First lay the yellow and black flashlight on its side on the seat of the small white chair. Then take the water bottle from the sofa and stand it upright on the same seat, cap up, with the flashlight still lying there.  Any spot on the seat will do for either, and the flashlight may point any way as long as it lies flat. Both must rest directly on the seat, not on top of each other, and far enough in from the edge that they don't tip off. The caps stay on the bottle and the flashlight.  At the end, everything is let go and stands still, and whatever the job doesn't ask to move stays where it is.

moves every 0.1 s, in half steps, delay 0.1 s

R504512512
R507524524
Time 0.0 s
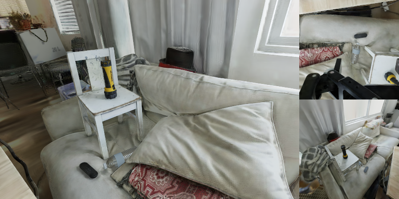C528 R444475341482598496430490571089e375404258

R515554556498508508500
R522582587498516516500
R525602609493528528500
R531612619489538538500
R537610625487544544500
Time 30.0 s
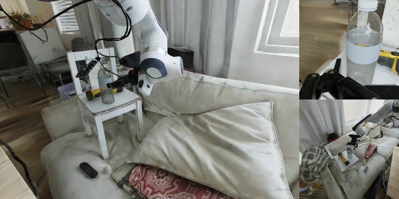C528 R451567424410527535537506593089e460472323

R569474478
R532488495
R510494504
R500496508
R498496508
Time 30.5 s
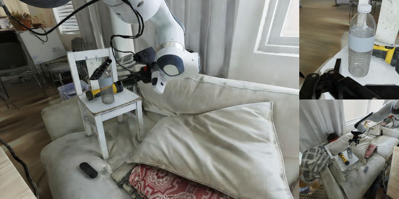C528 R462563419410526535537505593089e462475320

R500494508
R500492508
R500492508
R500494506
R500496504
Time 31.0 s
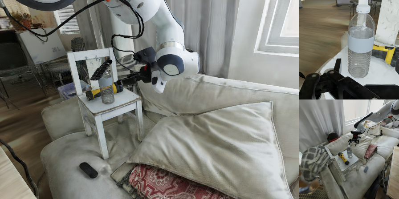C528 R462563419410526534537507593089e462475321

hold
hold
hold
hold
hold
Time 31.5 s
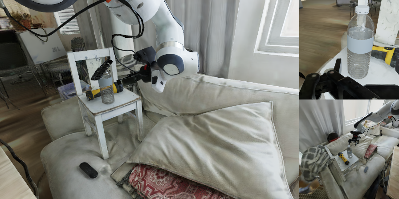C528 R462563420409526534537507593089e462476321

hold
hold
hold
hold
hold
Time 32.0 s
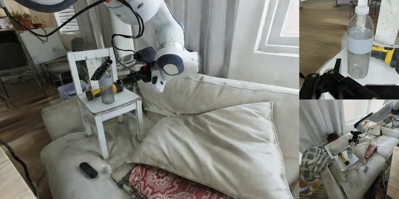C528 R462563420409526534537507593089e462476321

hold
hold
hold
hold
hold
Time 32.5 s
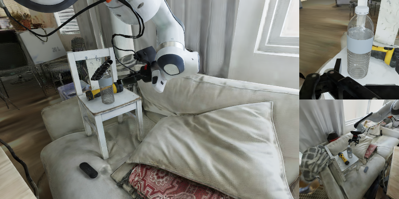C528 R463562420410526534537507593089e462476321

done
